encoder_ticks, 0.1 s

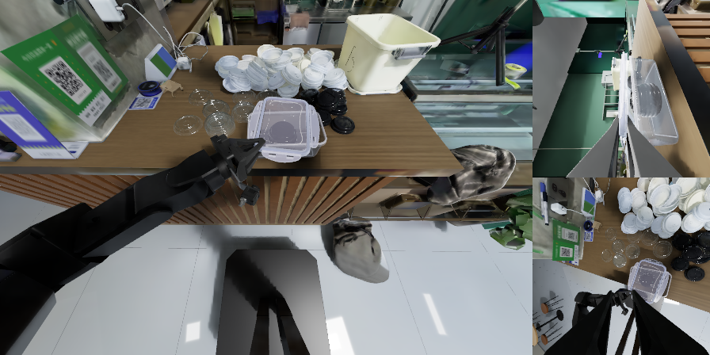R joints -116 18 75 -85 -119 -67 76, 580 1 378, 27 43 -86, 17 -90 -40, 29. L joints 21 -44 -47 132 -43 -17 -11, 451 42 87, 61 -79 -1, -1 1 -100, 8. Torso joints 15. Base. Camera 219 27 338, 50 1 -87, 0 -100 -1
723,2252,2897,1077,692,1281,2909,29,2292,1552,1508,3547,1563,1857,1920,8,15,0,0,2048

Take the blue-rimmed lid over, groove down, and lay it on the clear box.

723,2252,2897,1077,692,1281,2909,30,2292,1553,1505,3534,1556,1864,1926,0,15,0,0,2048
